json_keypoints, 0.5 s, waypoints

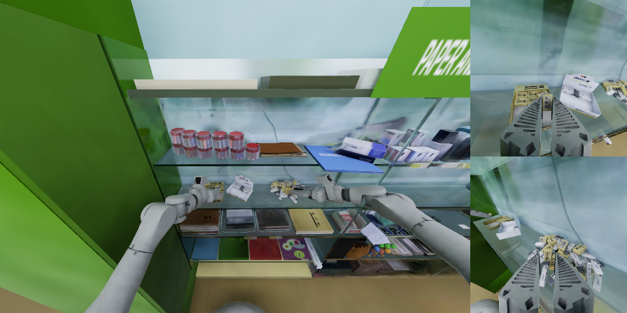R 635 -333 69, 65 55 -53, 62 -78 -5, 37. L 640 134 81, 81 -29 -51, -25 -96 15, 24. Base. Camera 59 25 638, 87 0 -50, -1 -100 0
{"right": {"points": [556.8, -399.2, 132.2, 616.8, -310.9, 70.3, 652.4, -355.4, 67.6]}, "left": {"points": [542.6, 169.1, 142.3, 634.1, 113.6, 83.9, 644.9, 155.3, 77.5]}, "base": [0.0, 0.0, 0.000]}

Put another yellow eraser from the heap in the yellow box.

{"right": {"points": [556.8, -399.2, 132.1, 616.9, -311.0, 70.3, 652.3, -355.3, 67.6]}, "left": {"points": [548.7, 184.5, 144.8, 643.4, 155.8, 74.7, 647.3, 189.8, 74.5]}, "base": [-0.5, -0.3, -0.001]}
